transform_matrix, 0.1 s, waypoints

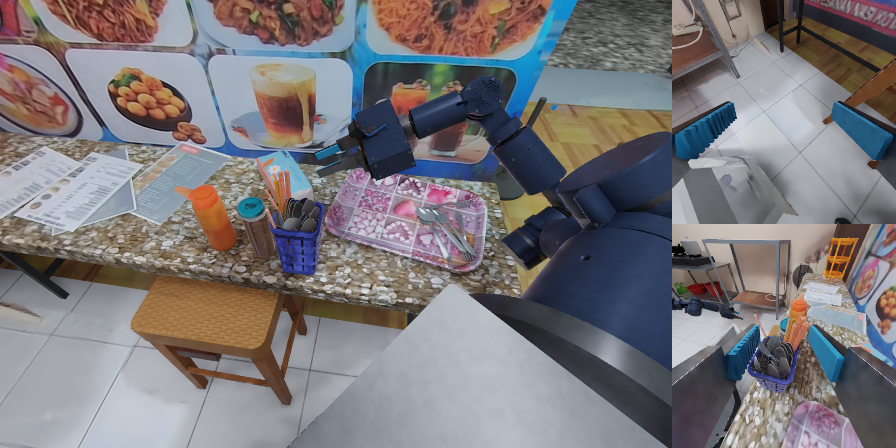R 513 -365 286, 54 75 -39, 81 -59 -1, 47. L 580 421 -158, 75 1 -66, -1 -100 -3, 91. Base. Head -42 50. Camera 133 -55 682, 48 -43 -76, -67 -74 -1
right matrix: 0.233 0.809 0.539 0.513 0.307 -0.587 0.749 -0.365 0.923 -0.009 -0.385 0.286; gripper: 0.047
left matrix: 0.663 -0.014 0.749 0.580 -0.029 -1.000 0.007 0.421 0.748 -0.026 -0.663 -0.158; gripper: 0.091
base: 0.000 0.000 0.000
head: -0.734 0.873

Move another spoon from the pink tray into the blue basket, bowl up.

right matrix: 0.253 0.806 0.535 0.513 0.312 -0.591 0.744 -0.367 0.916 -0.021 -0.401 0.287
left matrix: 0.664 -0.012 0.748 0.579 -0.025 -1.000 0.007 0.421 0.748 -0.024 -0.664 -0.158
head: -0.731 0.871
